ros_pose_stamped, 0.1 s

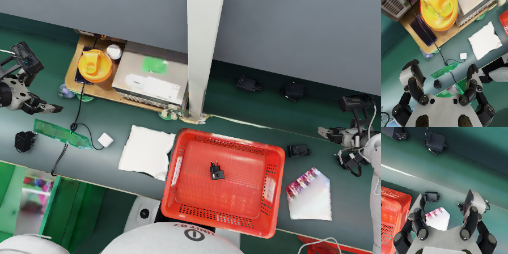R 463 -372 149, 44 17 -88, 36 -93 0, 94. L 344 452 260, 40 -28 -87, -58 -81 -1, 106. Camera 229 30 897, 17 4 -98, 23 -97 0
right_pose: {position: {x: 0.4628, y: -0.3719, z: 0.1485}, orientation: {x: -0.953, y: -0.178, z: -0.241, w: 0.046}}
right_gripper: {position: 0.0943}
left_pose: {position: {x: 0.3443, y: 0.4524, z: 0.2598}, orientation: {x: 0.921, y: -0.295, z: 0.241, w: 0.074}}
left_gripper: {position: 0.1056}

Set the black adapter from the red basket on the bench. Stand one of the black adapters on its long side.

right_pose: {position: {x: 0.4153, y: -0.3364, z: 0.1361}, orientation: {x: -0.974, y: -0.178, z: -0.139, w: 0.025}}
right_gripper: {position: 0.0856}
left_pose: {position: {x: 0.3300, y: 0.3837, z: 0.2555}, orientation: {x: 0.916, y: -0.340, z: 0.201, w: 0.070}}
left_gripper: {position: 0.0903}
